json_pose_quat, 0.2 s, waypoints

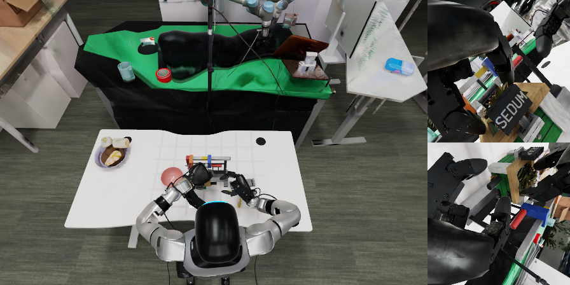R 288 -54 162, 5 96 -27, 96 3 29, 46, tips -9 59 129, -2 115 127, -44 50 62. L 337 44 170, 51 8 -86, -22 98 -4, 58, tips -17 -51 127, -19 -121 126, -52 -47 58. Camera -146 11 1138, 57 -3 -82, -7 -100 -1
{"right": {"position": [0.288, -0.054, 0.162], "rotation": [0.344, -0.487, -0.629, -0.499], "gripper": 0.046, "thumb": [-0.009, 0.059, 0.129], "index": [-0.002, 0.115, 0.127], "middle": [-0.044, 0.050, 0.062]}, "left": {"position": [0.337, 0.044, 0.170], "rotation": [0.268, -0.110, 0.957, 0.010], "gripper": 0.058, "thumb": [-0.017, -0.051, 0.127], "index": [-0.019, -0.121, 0.126], "middle": [-0.052, -0.047, 0.058]}}

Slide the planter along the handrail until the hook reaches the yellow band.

{"right": {"position": [0.289, -0.054, 0.162], "rotation": [0.347, -0.486, -0.629, -0.498], "gripper": 0.051, "thumb": [-0.009, 0.061, 0.129], "index": [-0.002, 0.114, 0.127]}, "left": {"position": [0.330, 0.044, 0.181], "rotation": [0.265, -0.109, 0.958, 0.010], "gripper": 0.065, "thumb": [-0.017, -0.050, 0.127]}}
